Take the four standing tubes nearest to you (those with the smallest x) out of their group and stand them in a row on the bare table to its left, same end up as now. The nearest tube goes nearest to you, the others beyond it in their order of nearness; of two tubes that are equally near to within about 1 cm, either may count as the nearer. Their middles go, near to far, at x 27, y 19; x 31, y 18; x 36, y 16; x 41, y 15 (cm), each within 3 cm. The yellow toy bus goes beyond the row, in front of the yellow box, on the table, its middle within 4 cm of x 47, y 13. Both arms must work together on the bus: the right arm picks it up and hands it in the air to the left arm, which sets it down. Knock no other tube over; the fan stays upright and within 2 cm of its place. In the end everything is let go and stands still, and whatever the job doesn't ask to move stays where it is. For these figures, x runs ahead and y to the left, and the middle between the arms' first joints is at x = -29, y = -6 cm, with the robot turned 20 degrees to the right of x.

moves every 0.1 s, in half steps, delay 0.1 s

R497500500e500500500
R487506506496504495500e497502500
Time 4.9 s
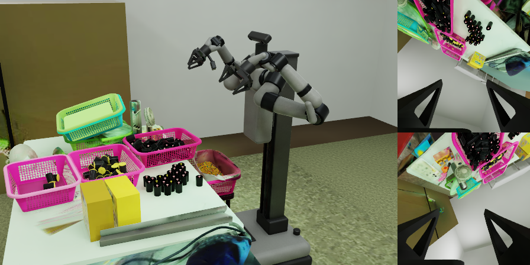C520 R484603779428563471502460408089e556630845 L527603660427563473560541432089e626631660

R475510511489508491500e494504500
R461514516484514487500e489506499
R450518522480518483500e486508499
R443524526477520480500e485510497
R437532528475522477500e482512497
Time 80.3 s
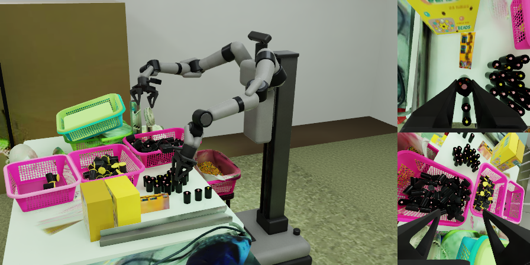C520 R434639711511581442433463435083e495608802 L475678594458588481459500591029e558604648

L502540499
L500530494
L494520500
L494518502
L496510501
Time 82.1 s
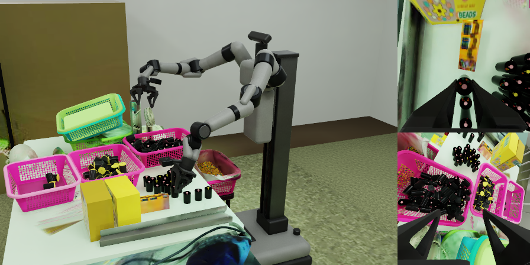C520 R434639711511581442433463435083e495608802 L475691592458589479458501591029e552610651

L501526504
L500520503
L500518503
L500516503
L500516503
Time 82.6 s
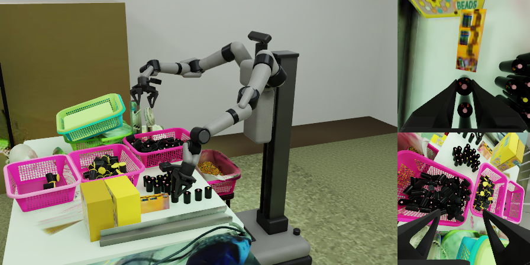C520 R434639711511581442433463435083e495608802 L474695592458589480458501591029e550612653

L501512502500500500529
L501506502500500500529
L501502502500500500520
hold
hold
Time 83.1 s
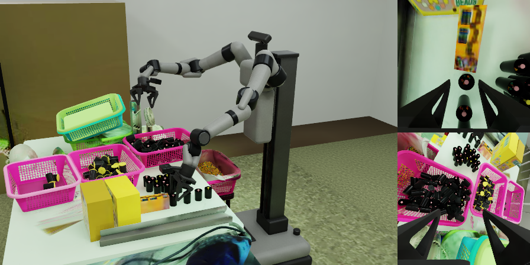C520 R434639711511581442433463435083e495608802 L474697593458589480458500591056e549613653

hold
hold
hold
L503500497
hold
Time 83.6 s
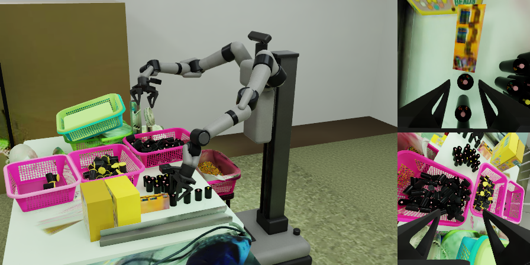C520 R434639711511581442433463435083e495608802 L474697593458588480458500591056e550613653

hold
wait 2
L500476500
L500454500
L500422494
L501402489
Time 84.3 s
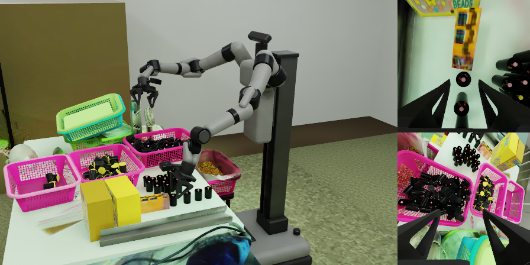C520 R434639711511581442433463435083e495608802 L474691594458589481458500591056e554609650

L517388498
L533384508
L554392511
L568402508
L556432507
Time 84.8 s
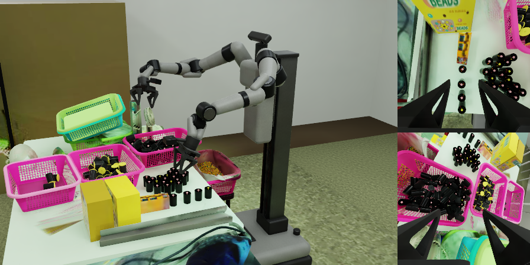C520 R434639711511581442433463435083e495608802 L481665598457588480458500591056e567597645

L541452504
L520476501
L508492503
hold
hold
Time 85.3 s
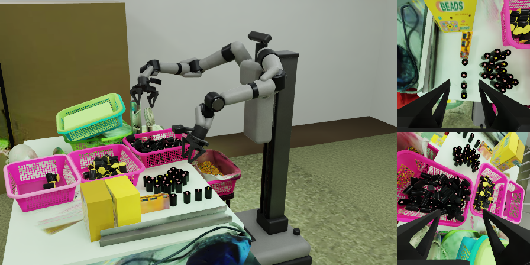C520 R434639711511581442433463435083e495608802 L486659598457588479458501591056e575590644

hold
hold
hold
hold
hold
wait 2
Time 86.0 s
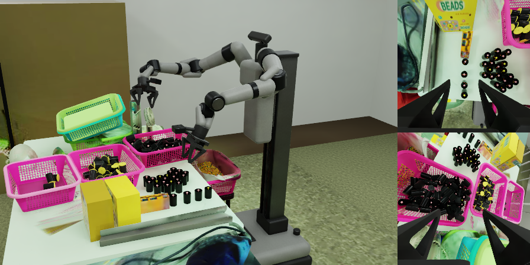C520 R434639711511581442433463435083e495608802 L487659598457588479458501591056e575590644

hold
hold
hold
hold
hold
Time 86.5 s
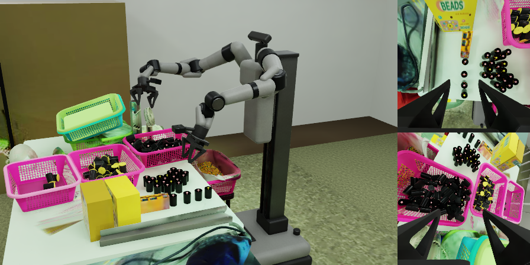C520 R434639711511581442433463435083e495608802 L487659598458588480458501591056e575590644

hold
hold
hold
hold
hold
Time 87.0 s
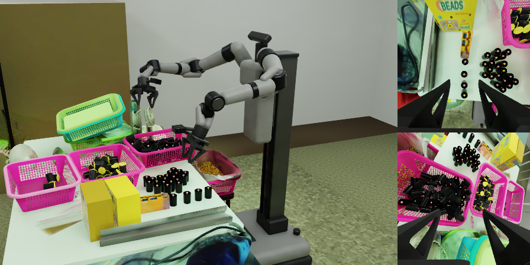C520 R434639711511581442433463435083e495608802 L487659598458588480458501591056e575590644

done
